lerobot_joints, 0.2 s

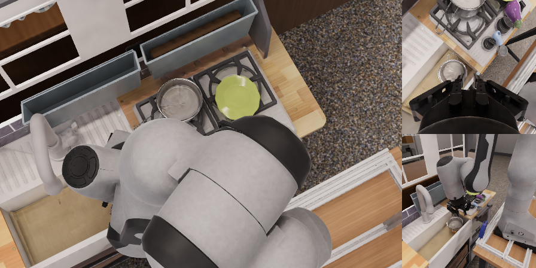R joints 3 -3 18 -170 -34 158 58, 261 91 39, -2 -25 -97, -76 -63 17, 26. Camera -61 124 1433, 26 -13 -96, -46 -89 0
{"j1.pos": 3.5, "j2.pos": -3.2, "j3.pos": 18.4, "j4.pos": -170.5, "j5.pos": -33.5, "j6.pos": 157.8, "j7.pos": 58.3, "grip.pos": 30}

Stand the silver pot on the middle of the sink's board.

{"j1.pos": 2.7, "j2.pos": 2.4, "j3.pos": 18.2, "j4.pos": -167.9, "j5.pos": -37.0, "j6.pos": 159.5, "j7.pos": 62.0, "grip.pos": 31}
